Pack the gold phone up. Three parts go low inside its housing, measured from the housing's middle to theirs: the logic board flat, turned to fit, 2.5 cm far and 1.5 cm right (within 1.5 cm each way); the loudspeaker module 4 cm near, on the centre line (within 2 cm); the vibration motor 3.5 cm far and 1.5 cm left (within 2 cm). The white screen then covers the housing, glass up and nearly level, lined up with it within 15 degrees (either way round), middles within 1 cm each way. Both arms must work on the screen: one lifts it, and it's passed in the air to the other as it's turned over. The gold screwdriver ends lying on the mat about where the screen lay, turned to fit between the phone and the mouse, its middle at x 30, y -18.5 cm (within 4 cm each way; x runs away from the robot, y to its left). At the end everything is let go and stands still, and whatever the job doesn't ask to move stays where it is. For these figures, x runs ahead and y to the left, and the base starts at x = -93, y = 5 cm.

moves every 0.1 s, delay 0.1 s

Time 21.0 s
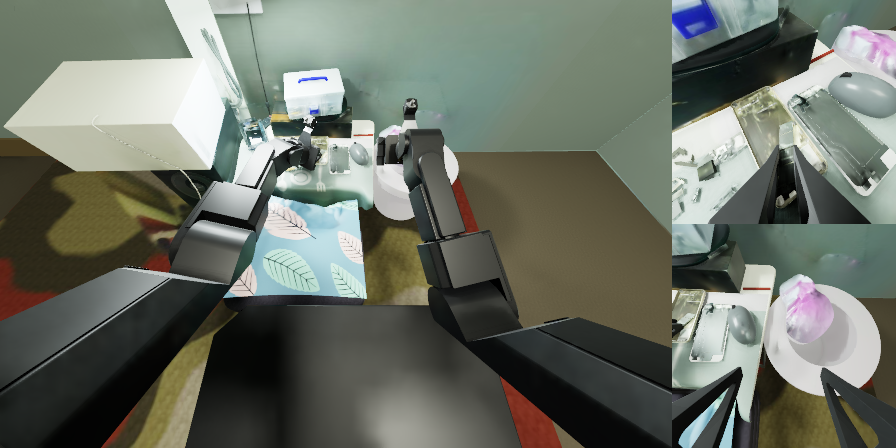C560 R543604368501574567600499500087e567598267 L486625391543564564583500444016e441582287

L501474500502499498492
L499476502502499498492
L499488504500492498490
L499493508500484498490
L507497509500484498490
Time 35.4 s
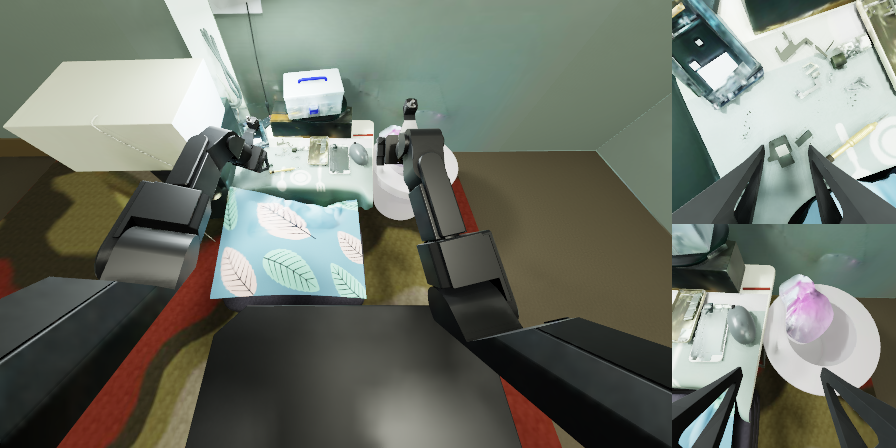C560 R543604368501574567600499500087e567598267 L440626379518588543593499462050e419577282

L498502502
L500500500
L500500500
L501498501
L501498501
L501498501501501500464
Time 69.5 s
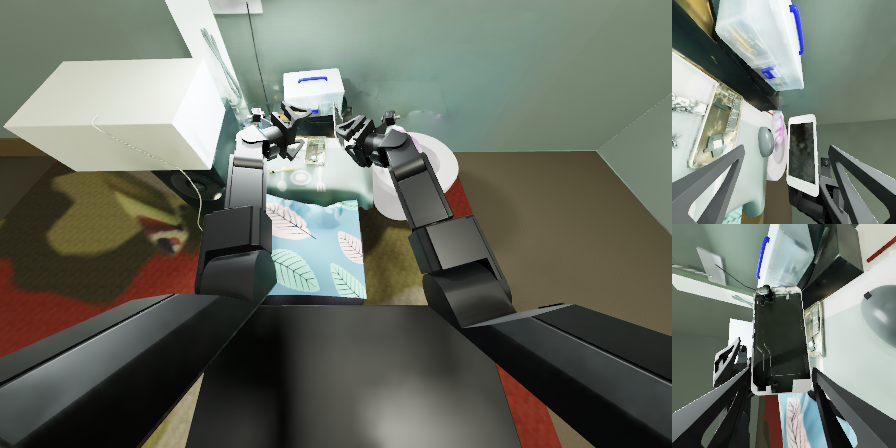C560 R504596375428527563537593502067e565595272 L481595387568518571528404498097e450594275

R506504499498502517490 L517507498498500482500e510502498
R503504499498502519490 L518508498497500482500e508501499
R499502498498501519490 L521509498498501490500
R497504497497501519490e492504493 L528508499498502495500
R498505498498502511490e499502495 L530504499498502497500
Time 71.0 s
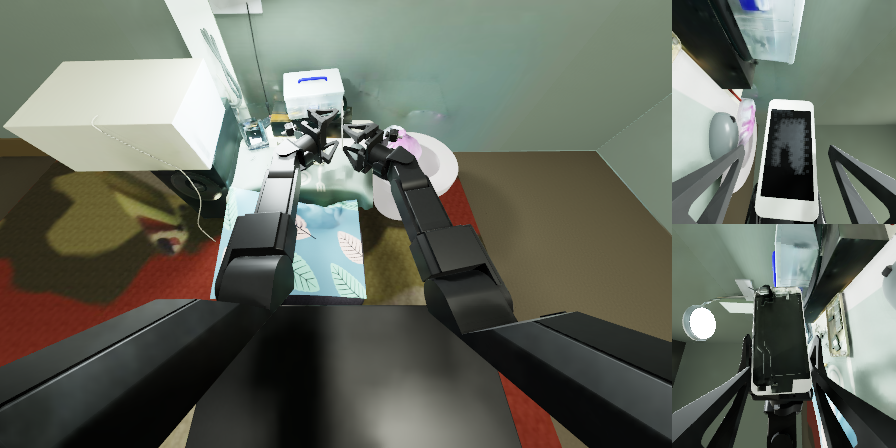C560 R506595375424500565501600501067e566597269 L502595386571498571498400499097e457594275

R498500498e504499500 L499506500
R498500498e504499500 L499505500
R500502498 L499505500
L499504500
R500501498 L499504500
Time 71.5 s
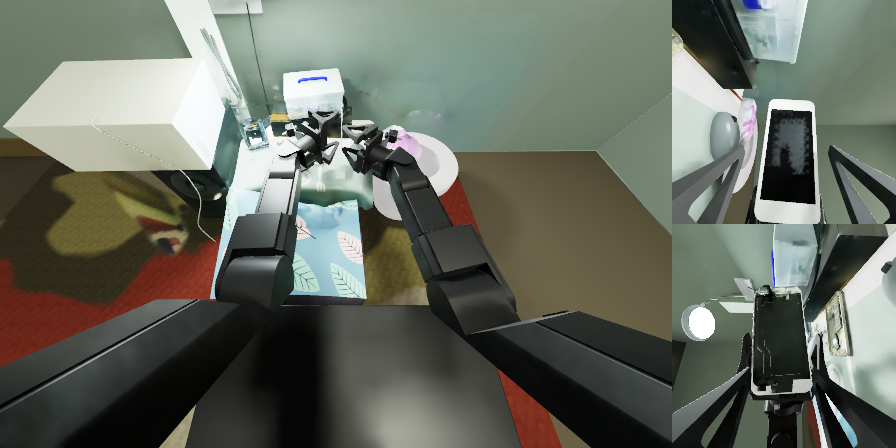C560 R505596374424500565501600501067e567596270 L502596386571498571498400499097e457594275

R500502498 L499504500
R500501498 L499504500
L499504500
L499504500
L498503500
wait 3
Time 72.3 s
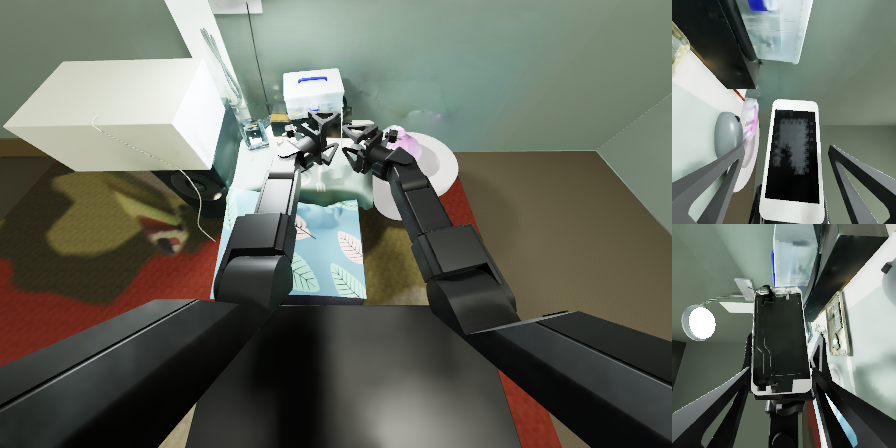C560 R505596374424500565501600501067e567596270 L502597386571499571499400500097e457594275

hold
L503499501501501500500
L506498501503501499500
L507497502504501499500
L509494504504501499500
L510492504503502498500e495493510
L512488505504502498500e495492512
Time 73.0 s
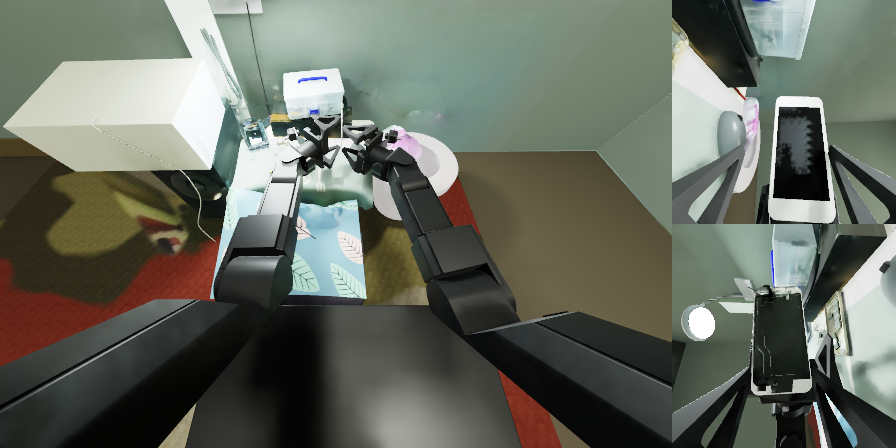C560 R506596374424500565501600501067e567597269 L504599385571496570498400497097e457594275

L508488505505502502500
L508487505
L506487505502501500460
L507487505502501499460
L506487505502501499470
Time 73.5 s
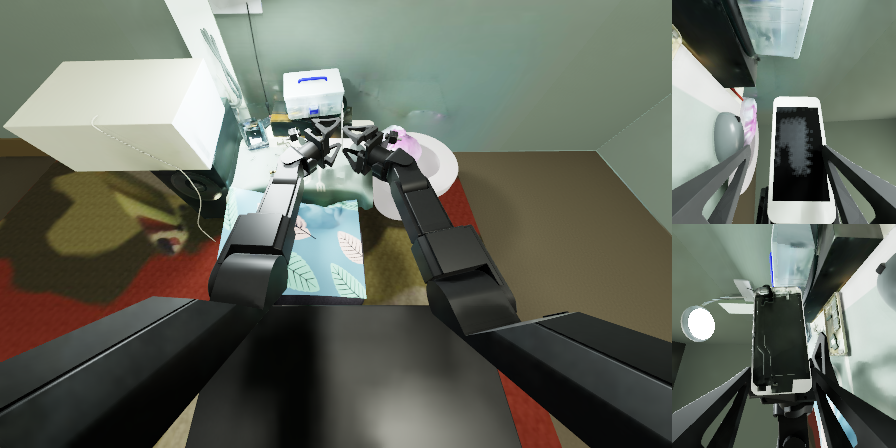C560 R506596374424501565501600500067e567597269 L504599385571494570498400494072e455593276

L506489504501501500490
L506489504
L506488504
L506487504
L506487504
L506487504
L506487504
L506487504
L504488504
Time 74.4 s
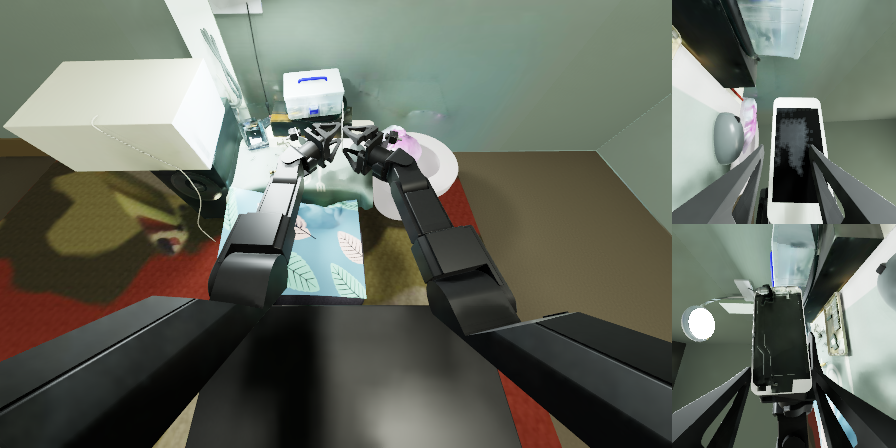C560 R506596374424500565501600500067e567597269 L504599386571494570498400494052e455593276

L504489504
L503493502
L503496501
L503497500
L503497500
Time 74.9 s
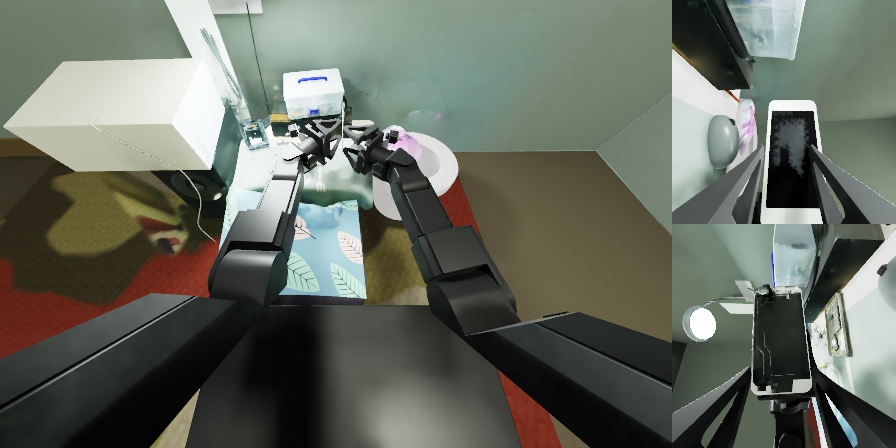C560 R506596374424500565500600501067e567597269 L504597387571494570498400493052e455592277

L503497500
L503497500
L503497500
L503498500
L503498500
L503498500
L503498500
L503497500
L503498500
L503498500
L503498500
L503498500
L503497500
L503498500
L503498500
L503498500500501499538
L503498500500501499538
L502496500501500499524
L502492501502500499505
L502493501
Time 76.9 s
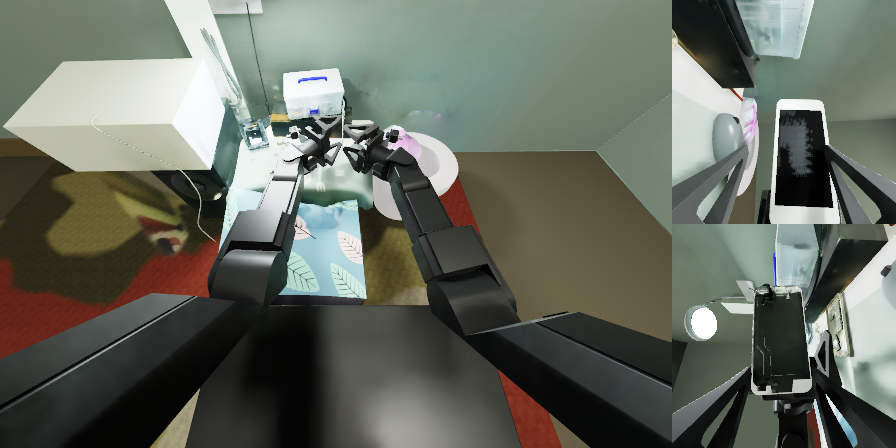C560 R506595374424499565500600501067e567597269 L504599386572495569498400495088e455592277

L502493501
L502493501
L501491500502502499500
L500489500502503500500
L500490500
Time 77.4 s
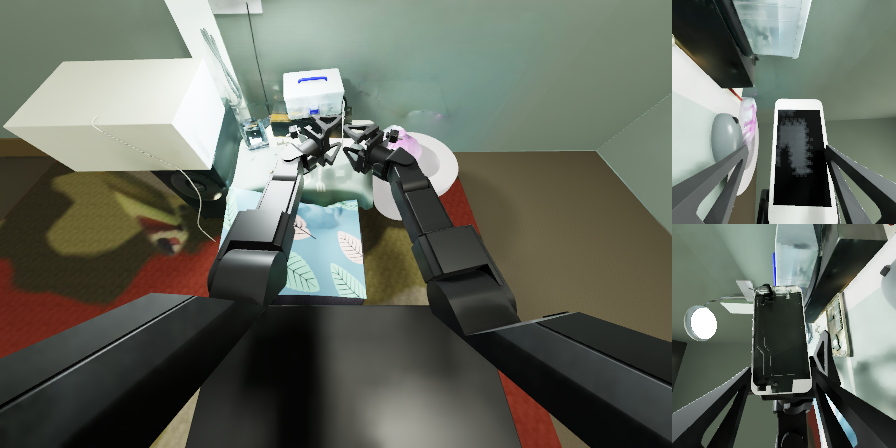C560 R506595374424499565500600501067e567597269 L504598386573495568499400494088e454592278

L500491501
L500491501502500499463
L500491501502500499463
L500495500501500499478
hold
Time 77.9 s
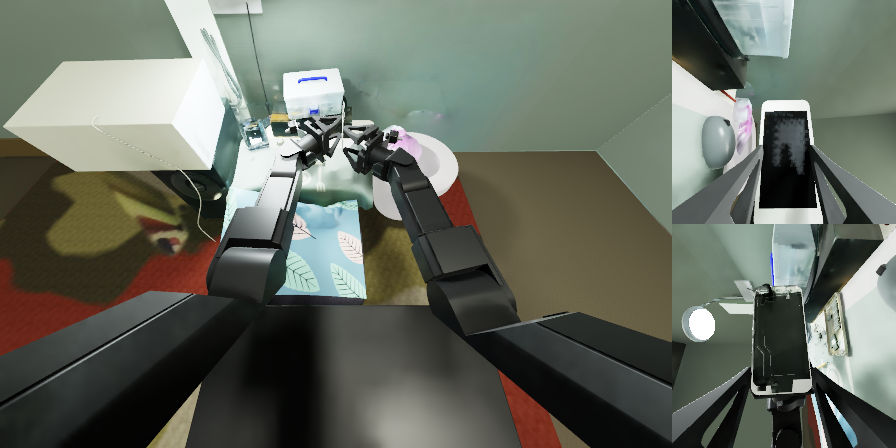C560 R506596374424500565501600500067e567597269 L504595387573493568499400491052e454591278

L500503498
L500503498
L501503498
L500504498
L501504498
L500504498
L501503498
L501503498
L500503498
L501504498
L501504498
L500504498
L500503498
L500503498
L500504498
L501504498
L501504498
L501503498
L500503498
L500504498
L500504498
L500504498
L501503498
L500503498
L501503498
L501504498
L501504498
L501503498
L500503498
L500503498500500500540
L501504498499500500540
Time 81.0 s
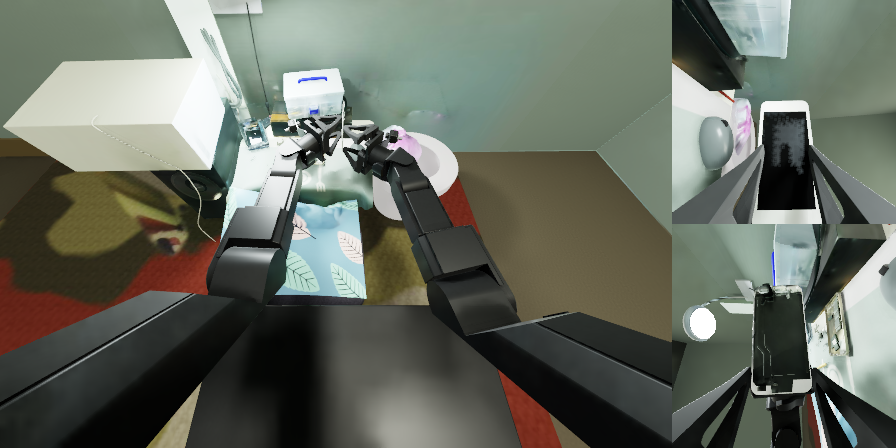C560 R506596374424500565501600501067e567597269 L504594387573493568498400491059e454591278

L501504498499500500525
R502500501 L499503499500500499506
R503500502 L499504499
R503499501 L499504499
R503500501 L498503499
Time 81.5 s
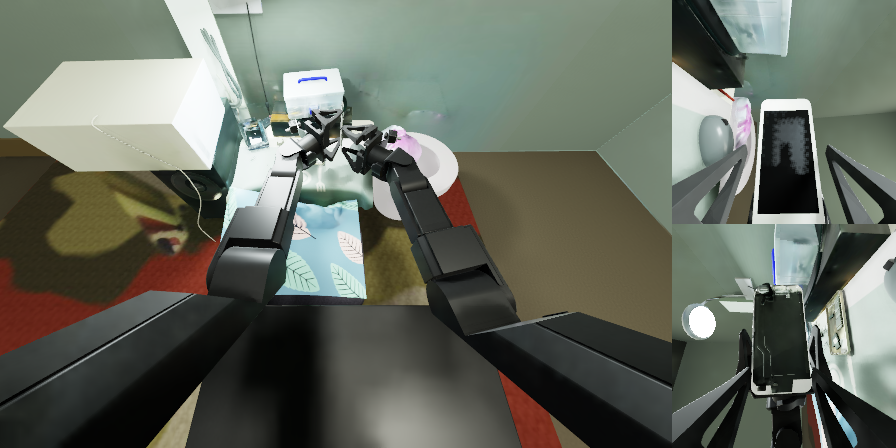C560 R505596374424500564501600501067e567597269 L505594387574493567498400491091e454591279

R503499501 L500502499
R503500502 L502502499
R503499502 L504502499
R503500501 L507502498
R503500501 L505501499
R503499501 L502502499e496500500
R503499502 L500502499e495500500
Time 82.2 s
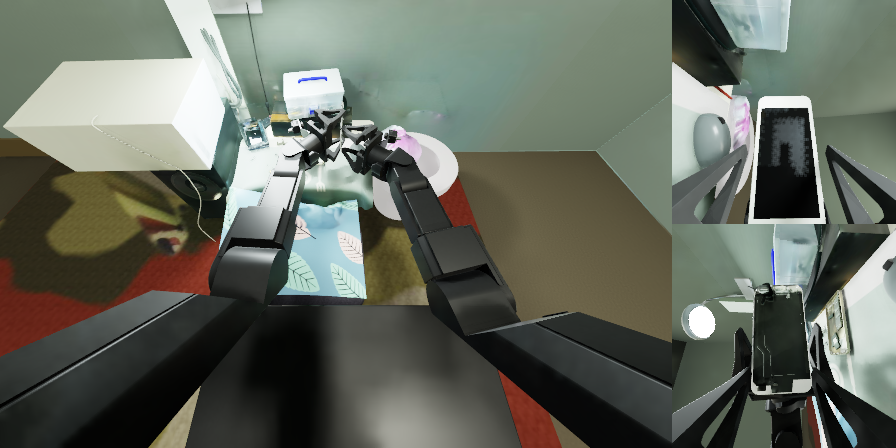C560 R505596374424500564501600501067e567597269 L507594386574492567497400491091e455591279

R503499501 L498504499
R503500501 L494503501
R503500501 L494503501
R503500502 L494503501
R503499502 L494503501
R503499501 L494503501
R503500501 L493503501
R503499501 L493503501
R503500502 L494503501
R503499502 L494503501
R503500501 L494503501
R503500501 L494503501
R503500501 L494503501
R503499501 L494503501
R503499501 L495503500
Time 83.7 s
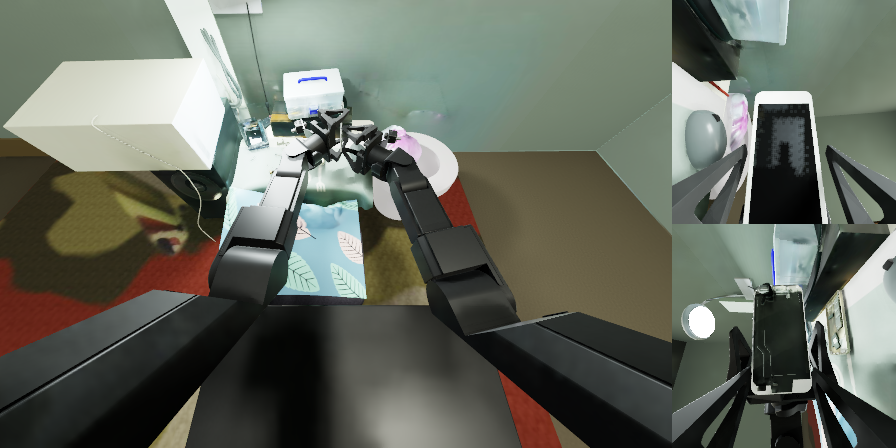C560 R505596374424500564501600501067e567597269 L509594386574492566497400491091e455591279

R503499502 L497502500
R503500502 L498502500
R503500501 L498501500
R503500501 L498502500
R503499501 L498501500
R503499502 L498502500
R503499502 L498502499
R503500501 L495502500499499500491
R503500501 L492502500500499500491
R503499501 L493502500500500500495
R503499501 L495502500
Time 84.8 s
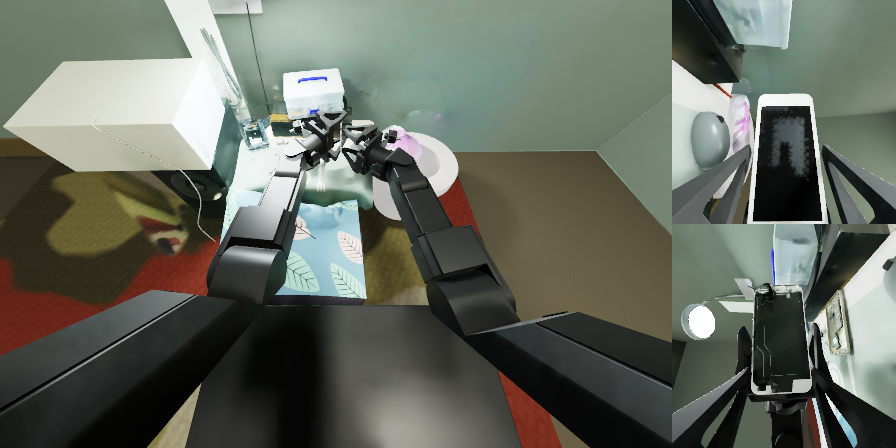C560 R505596374424500564501600501067e567597269 L507594386574493567497400492082e454591279

R503499501 L498501500
R503500502 L498501499
R503500502 L498501499
R502500501 L498501500
R503500501
R502500501 L498501500
R502500501 L498501499
R502500501 L498501499
R502500501
R503500501
hold
hold
hold
L498501500
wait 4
L500500500500500500470
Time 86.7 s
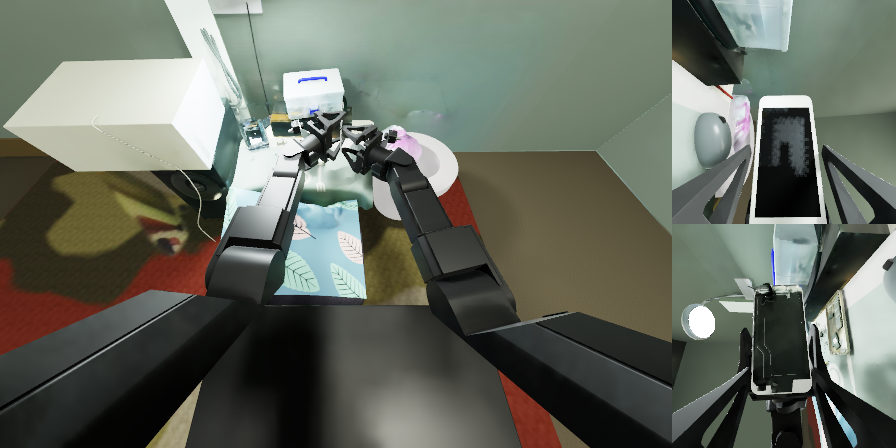C560 R505596374424500564501600501067e567597269 L506594386574493567497400492082e454591279

L500501500500500500470
L500500500500500500484
L500500500500500500486
L500500500500500500486
L500500500500500500486
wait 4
R500500500500500500524
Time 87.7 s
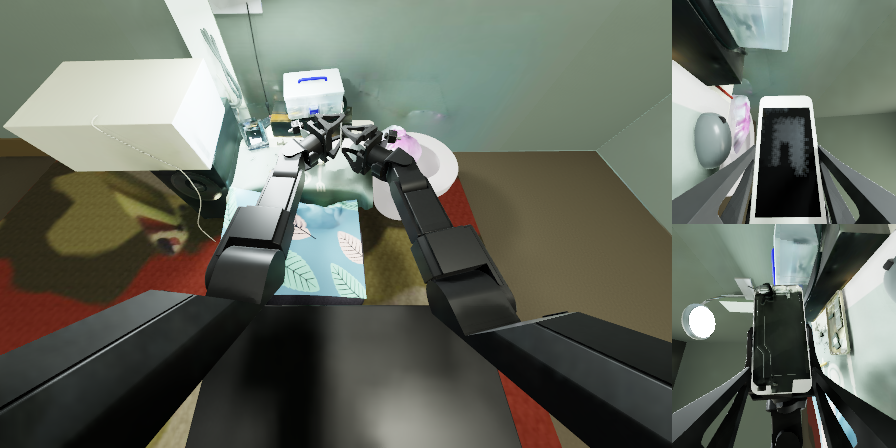C560 R505596374424500564501600501067e567597269 L506594386574493567497400492066e454591279

R500500500500500500524
R500500500500500500517
hold
hold
hold
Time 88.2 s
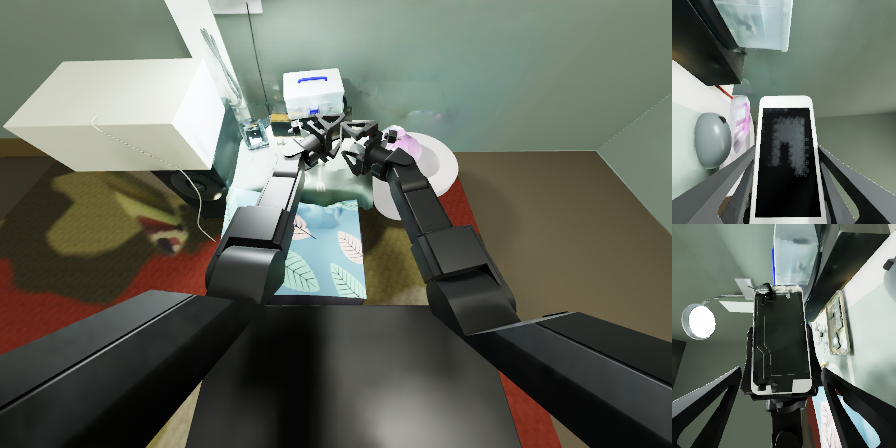C560 R505596374424500564501600501089e567597269 L506594386574493567497400492066e453591279

hold
R512500497
R524500494
R534500493 L497502501500499508490
R536499493 L494504503500499516490
R527495495501501493500 L492500502503500520490
R520494496501500487500 L495497502503501520490e480493506
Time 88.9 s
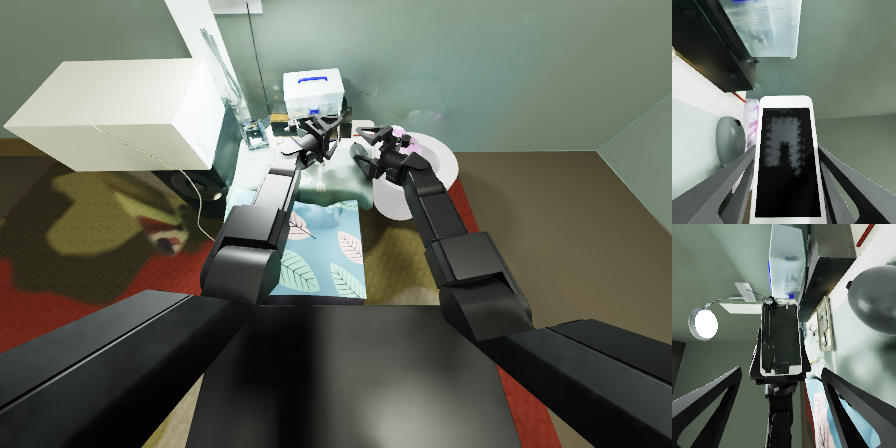C560 R515598372423503564503600498089e573597266 L503598387573504568511401494066e451591279

R515490496504499483500 L498495502503501519490e482491508
R510492496503499482500 L497495503504501521490
R506491495503499482500 L498490505504501519490
R506490496503498482500 L498486507504502519490
R507487497504498483500 L498486507504502519490
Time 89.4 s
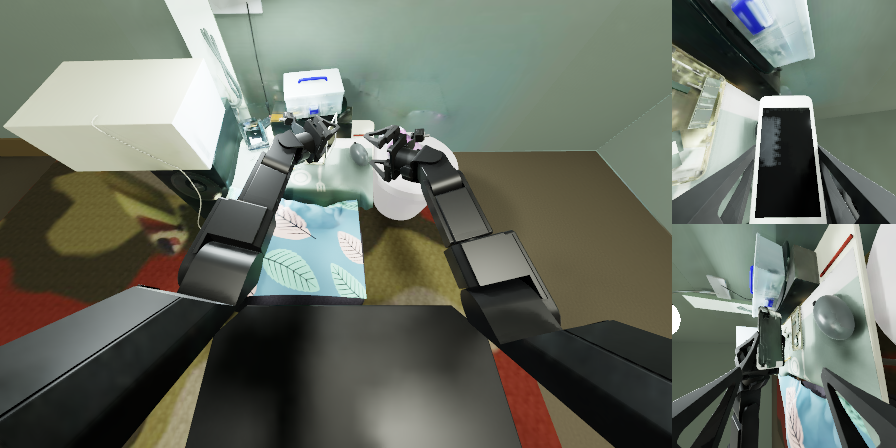C560 R523601369429527564532595496089e583595266 L499603388567530568545411495066e443588281

R508486498504498482500 L497487507505501519490
R507489497503498482500 L498490506504501519490
R506489497503498482500 L498491505503501519490
R506489497503498482500 L498490507504502519490
R505489497503498482500 L498489507504502519490
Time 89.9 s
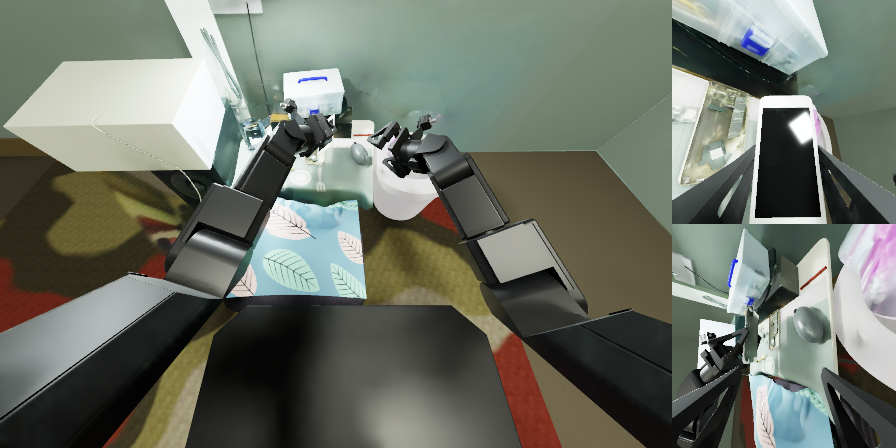C560 R529601369441549564561579496089e590590270 L494605389553550569572431494066e439583285

R506490497503498482500e509488511 L497491507503501520490
R505490497503497483500e508488511 L497491506503501520490
R505492496502498484500 L498491506503501519490
R507492497502498482500 L498490507504502519490
R507491497502497482500 L497491507503502519490
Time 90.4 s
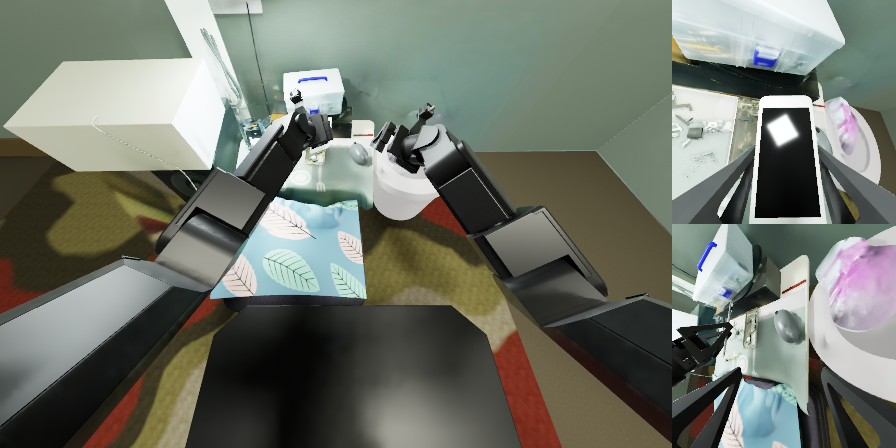C560 R534601367459566563583556496089e594584275 L490606391533564569591460494066e438578290

R506491498503498482500 L495493507503501520490e505488512
R506493497502498482500 L494495508503500520490e507488511
R505495495501497482500 L498501506501500518490
R507493497502498482500 L501504507501501515490
R507494497502498482500 L504506509501501510490
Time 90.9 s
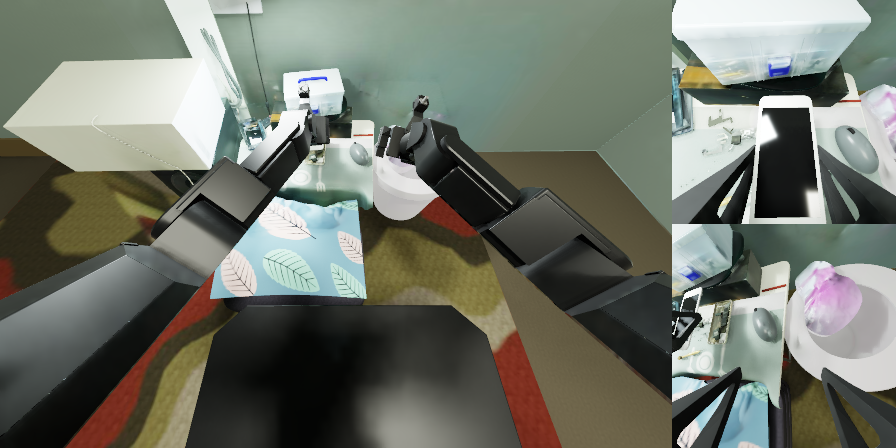C560 R539601366482576563597525497089e597576282 L484608393510570570600492494066e438573294

R505495497502498483500 L506510510501501505490
R504496497501498486500 L510511508
R504496498501498489500 L509509507
R504496500501499494500 L510501506
R502497500 L510498506
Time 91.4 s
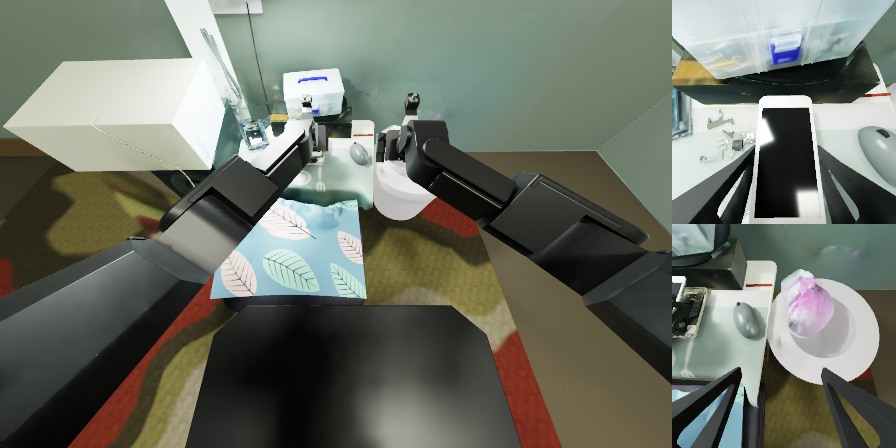C560 R542600365500577563600501499089e598569288 L482616396504571570600499495066e441572296

R501497500 L512496507
R501497500 L511498507
R501497500e501502498 L511499506
R501497500 L511498506
R499498499 L511497507
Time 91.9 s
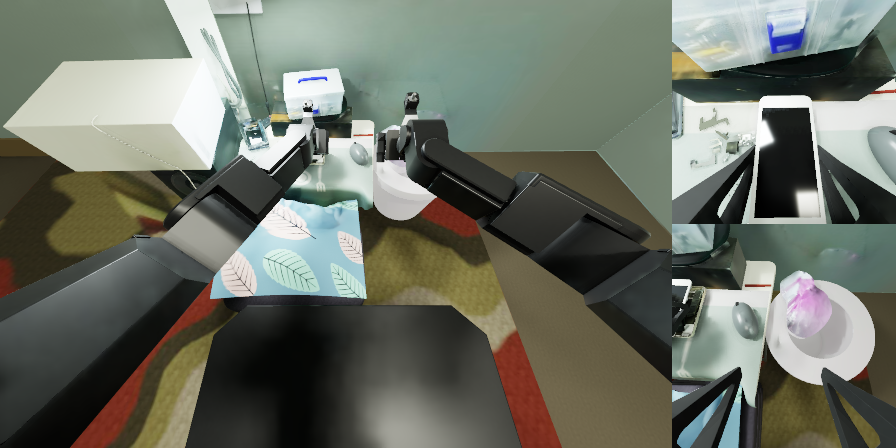C560 R542600365501577564600499499089e598569288 L482620397504571570600499495066e443572297

R499497500 L511495507
R499497500 L511492505
R499497500 L511490505
R499496500 L511489505
R499496500 L511490505
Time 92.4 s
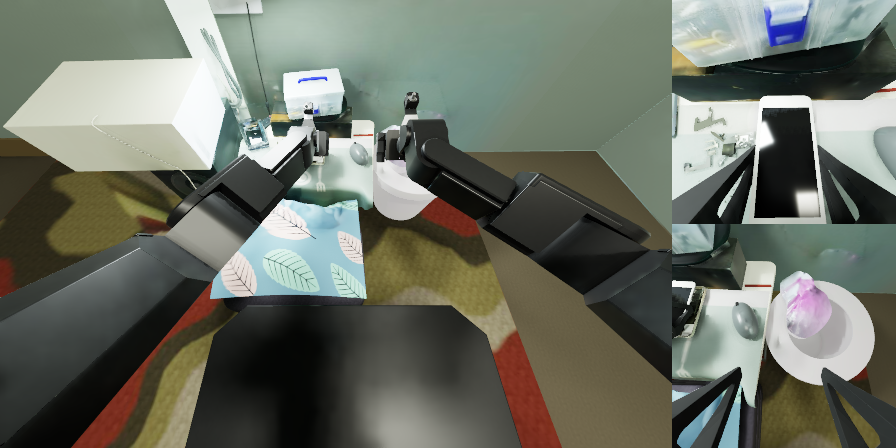C560 R542600365501577564600499499089e598569288 L482622397504571570600500495066e445571297

R499498500 L511489505
R499498500 L511489505
R499498500 L512489505
R500498500 L512489505
R500498500 L512489505
R499498500 L512489505
R499498500 L512489505
R499498500 L509490504
L504495501
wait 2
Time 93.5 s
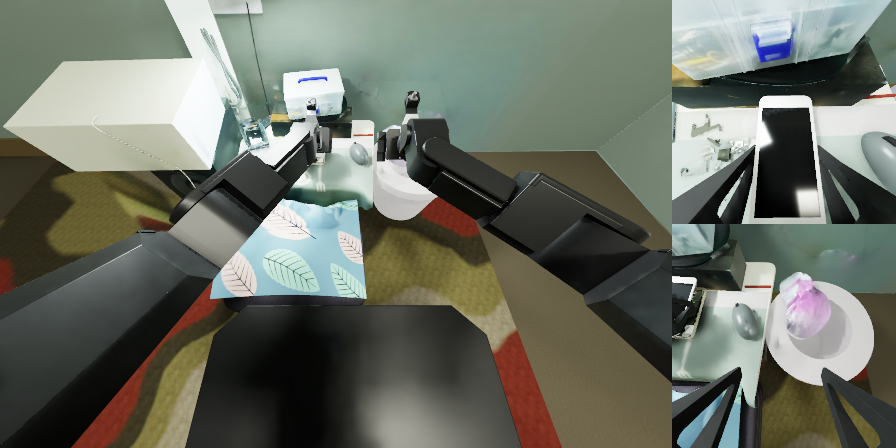C560 R542600365501577564600500499089e598569288 L484619399505570571600499494066e446570298

hold
L498503499500500501490
L496505499500500502490
L495507499
L496508498
L496510498
L497511498
L497510497
L500507497
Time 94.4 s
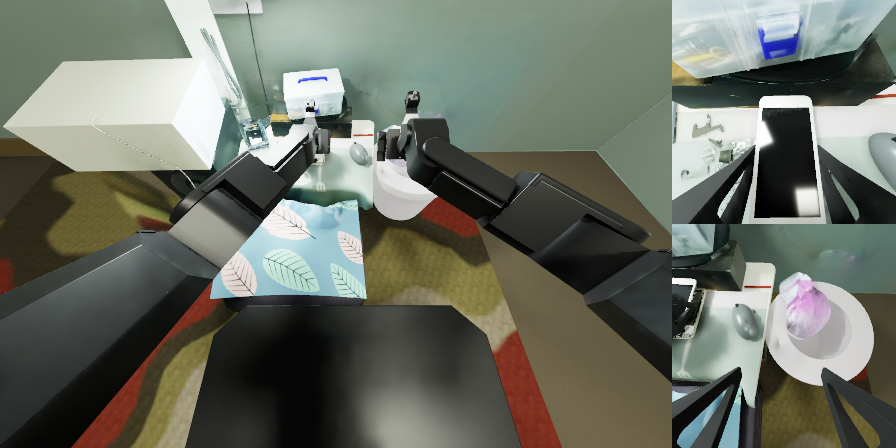C560 R542600365501577564600500499089e598569288 L483620399504570572600500494066e446570298

L502505497
L501505497
L501505497
L501506497
L501505497
L501506497
L502506497
L501505497
L501505497
L502505497
L502505497
L502505497
L502505497
L502505497
L501505497
L500504498
L500503498
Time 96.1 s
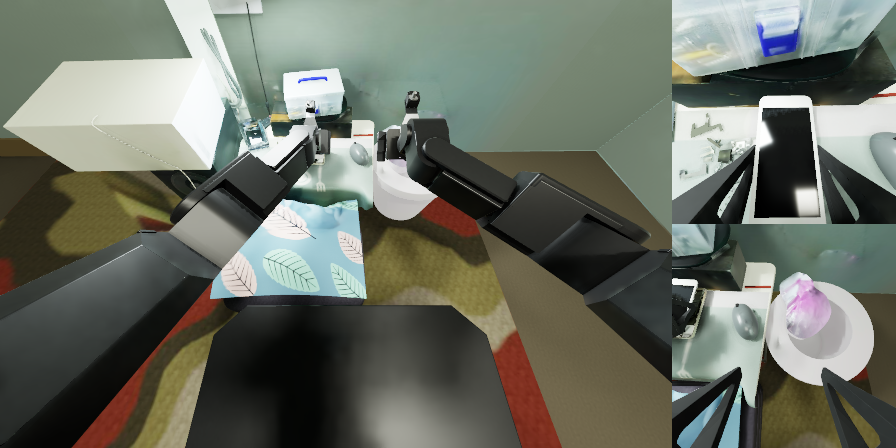C560 R542600365501577564600500499089e598569288 L483621399504570571600500494066e446570298

L500503498
L500503499
L500503499
L500503499
hold
L501501499
L501501499
L501503498500501501490
L501504497
L501504497
L500504497
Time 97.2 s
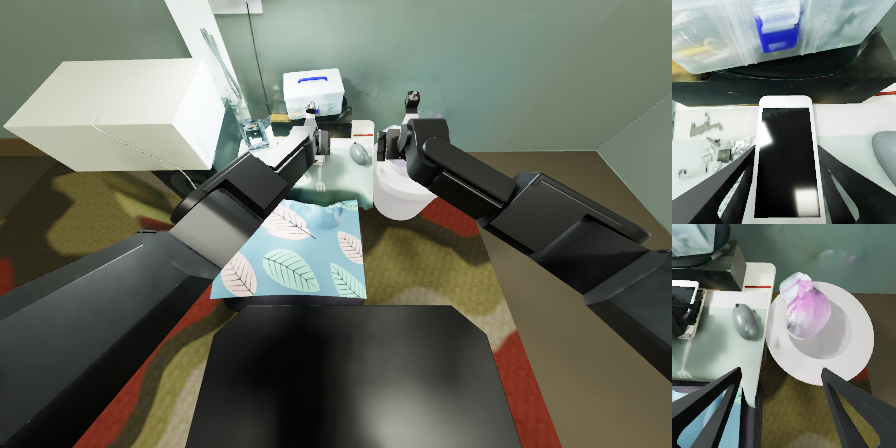C560 R542600365501577564600500499089e598569288 L483621399504570571600500494066e446570298

L500504497
L500504497
L499505497
L499505497
L499505497
L499505497
L499505497
L499503498
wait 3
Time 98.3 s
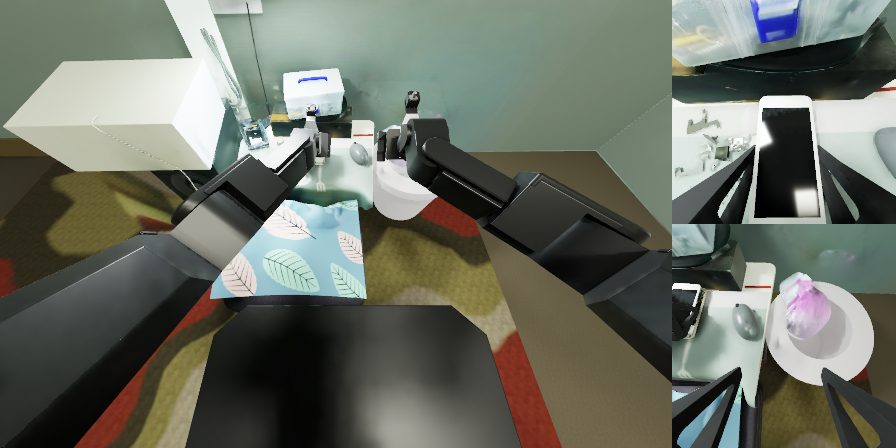C560 R542600365501577564600500499089e598569288 L483623398504571571600501494066e446571298

L499499500500500500514
L499499500500500500509
L499499501501500500506
hold
hold
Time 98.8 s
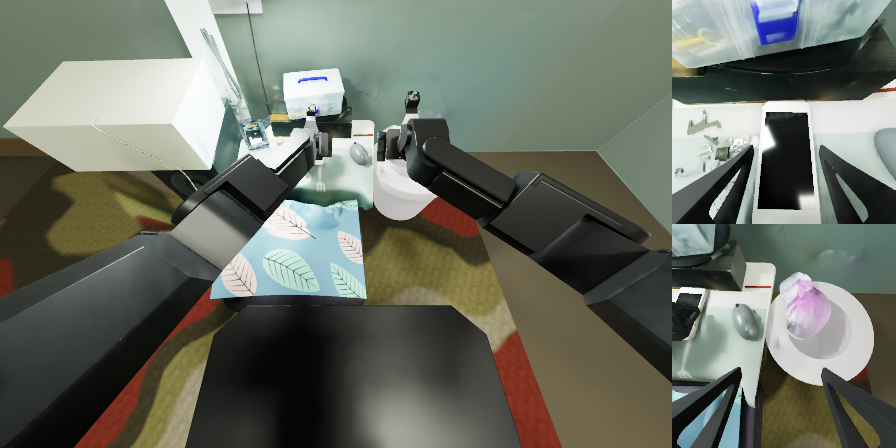C560 R542600365501577564600500499089e598569288 L483623398504570571600501494075e446571298

hold
L499489498
L499478497
L500471498501501500468
L492473498501501500468
L485481494501508500483
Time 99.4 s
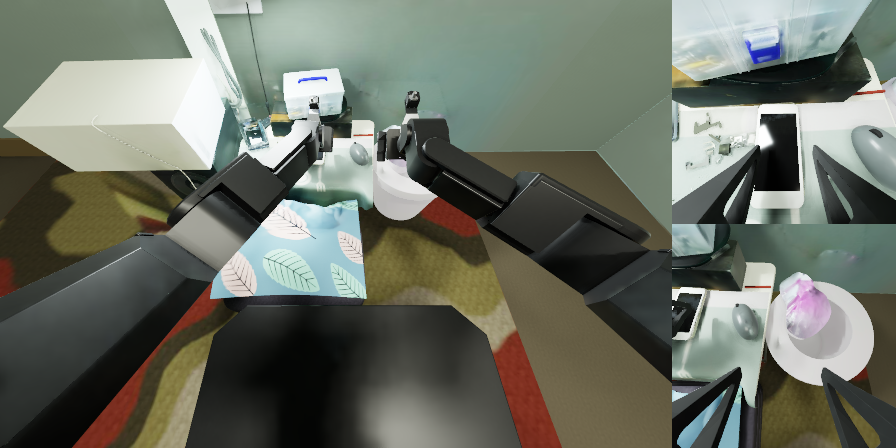C560 R542600365501577564600500499089e598569288 L486616396506571570600500492051e443571297

L483487490500515501500
L475498485498515501500
L475501483498516501500
L477501482498516501500
L477500483499516501500
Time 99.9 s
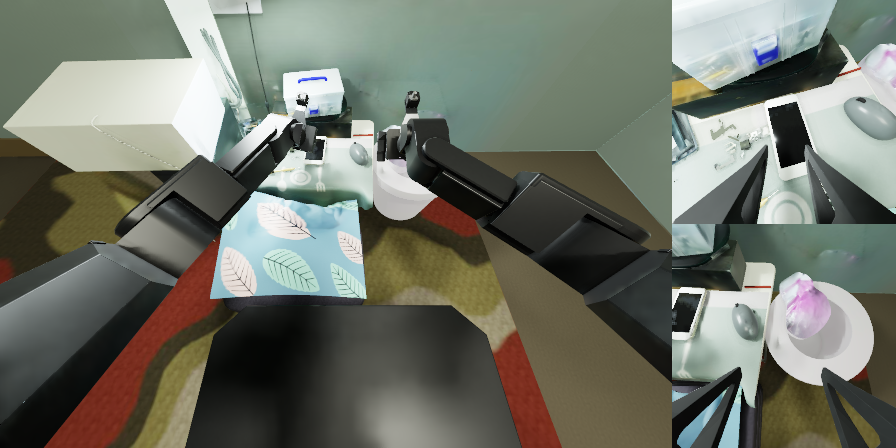C560 R542600365501577564600500499089e598569288 L478612390524572565593501465042e427570293

L476500484498516501500
L475502484498515501500
L474500486498515501500
L473499487498515502500
L472500491499515502500
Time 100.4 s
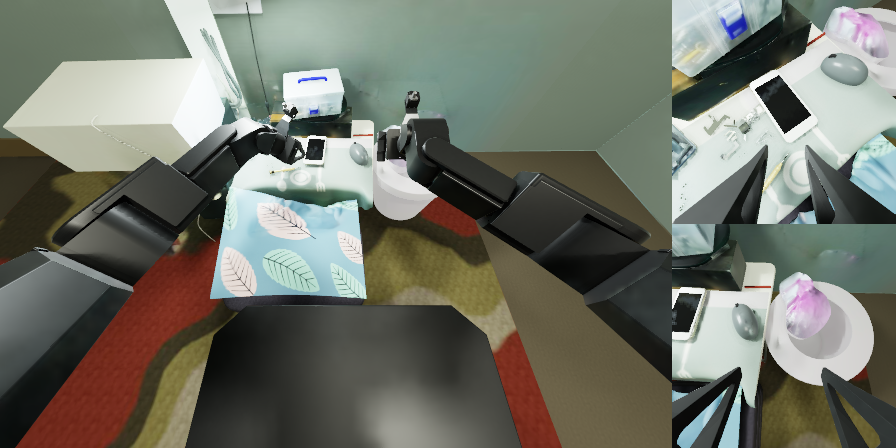C560 R542600365501577564600500499089e598569288 L471614379544575550576499435042e413565288

L472496496499514501500
L477492505500505501500
L482497508501499501500e498496501
L490503503
L492503504500499499500
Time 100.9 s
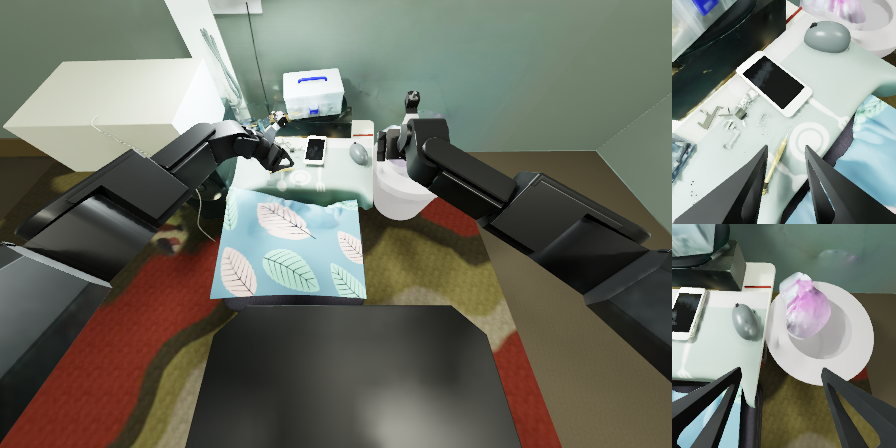C560 R542600365501577564600500499089e598569288 L464616375550577540563500422042e408561288

L494507501
L493508503
L495507502
L498508502
L500509501
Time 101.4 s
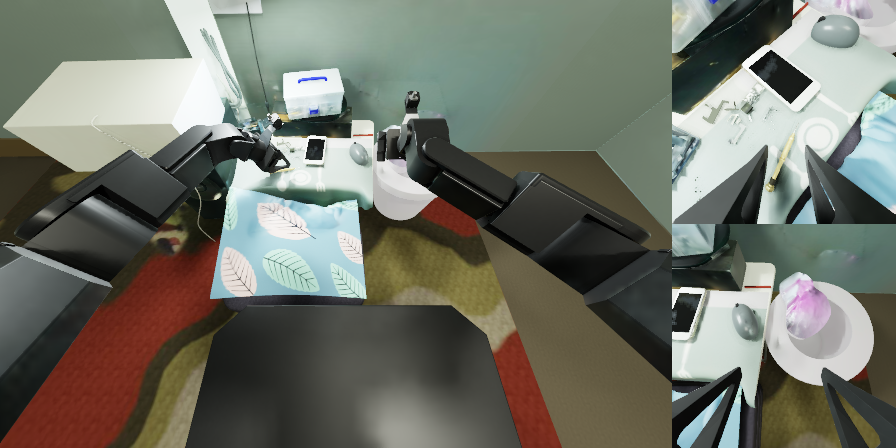C560 R542600365501577564600500499089e598569288 L461618376550576541563500423042e408561288

L502509500
L502507499
L502505499
L501504499
L502503499
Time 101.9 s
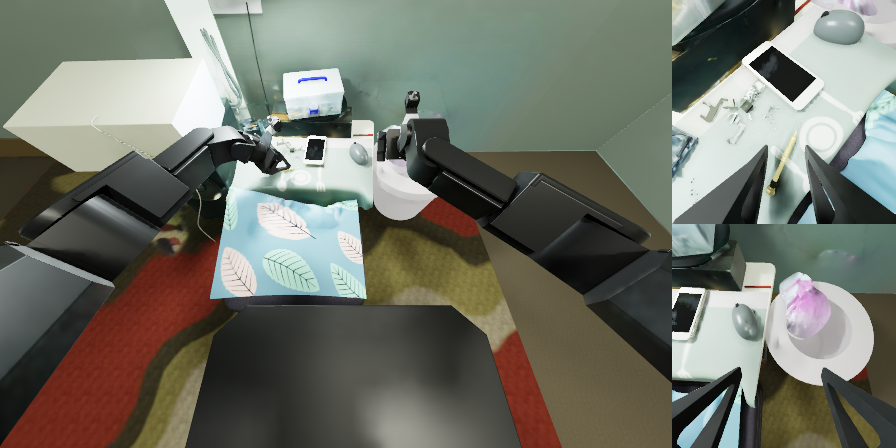C560 R542600365501577564600500499089e598569288 L461620376550576541564500423042e409561289

L502503499
L502503500
L502503499
L502503499
L502503499
L502503499
L502503499
L502503500
L502503499
L502502499
L501502500
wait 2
L502504499500501500492
L502506498500502500492
L502507497499502500500
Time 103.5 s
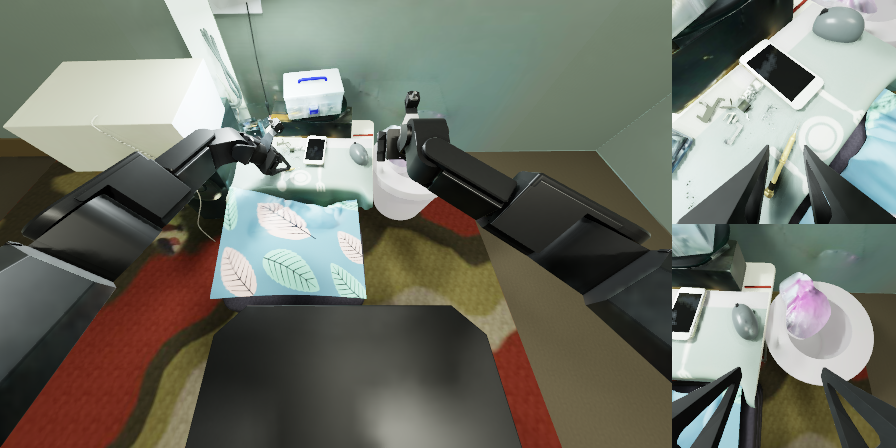C560 R542600365501577564600500499089e598569288 L462621376551576541563500422036e410561289

L499508499
L498507500
L498504501
L499503501
L499504501
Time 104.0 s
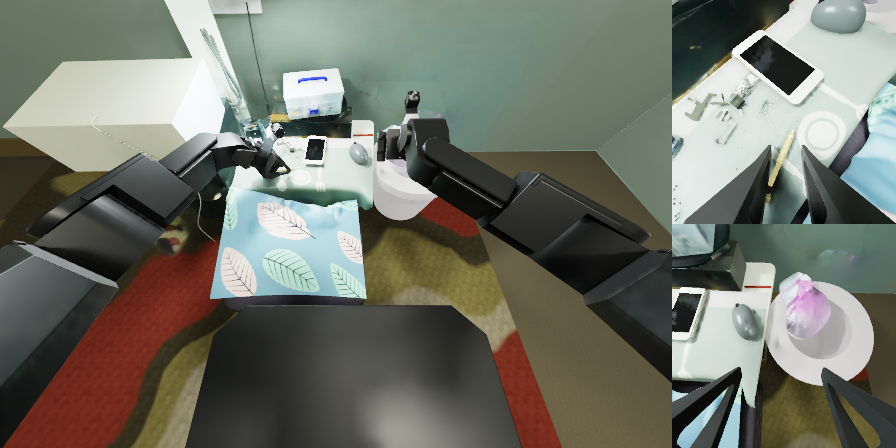C560 R542600365501577564600500499089e598569288 L461624375551576540562500421034e410561289

L500504501
L500504501
L500504501
L501504501
L500500500
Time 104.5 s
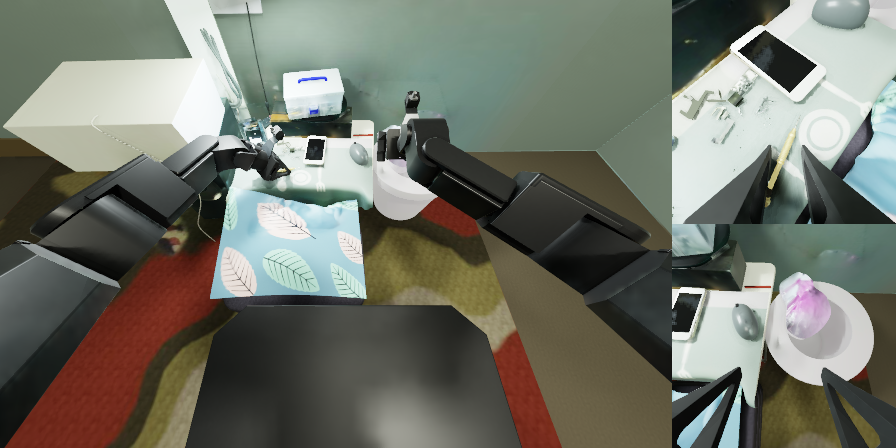C560 R542600365501577564600500499089e598569288 L461626375552576540561500421034e411562290

hold
L501499500
L500498501
L500498501
L500496502
L500496502
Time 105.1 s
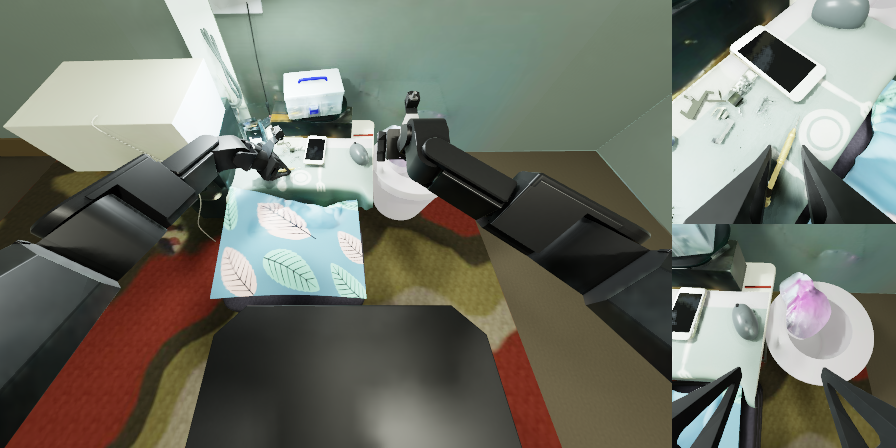C560 R542600365501577564600500499089e598569288 L461626375551576540561500421034e411562290

L500495503
L500494503
L501493504
L500493504
L501494504501500499466
